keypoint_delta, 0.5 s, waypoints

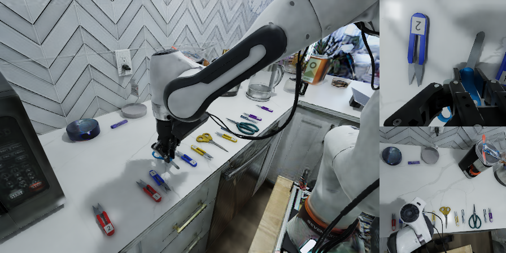R -47 434 482, 3 100 -1, -58 1 -81, 24. Camera 478, 3 53 85, 100 -5 0

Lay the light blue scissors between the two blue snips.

R510518493481500483509499522
